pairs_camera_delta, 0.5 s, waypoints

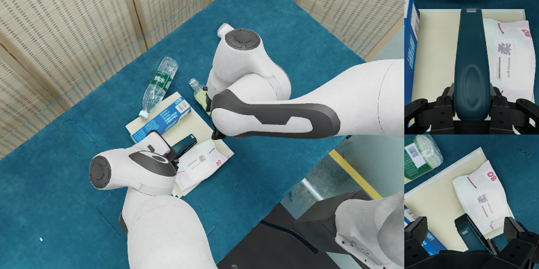R 29 -32 910, -15 47 87, 18 88 -44, 82. L -96 70 976, 36 -3 93, 65 72 -23, 30. Camera 1040, 0 -30 -95

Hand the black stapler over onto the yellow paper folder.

R: position x=-19 y=-93 z=+59 rotation rx=-2.3 ry=+33.6 rz=+30.1 grip=+2 | L: position x=-8 y=-24 z=+66 rotation rx=+0.0 ry=-0.5 rz=+0.2 grip=-25
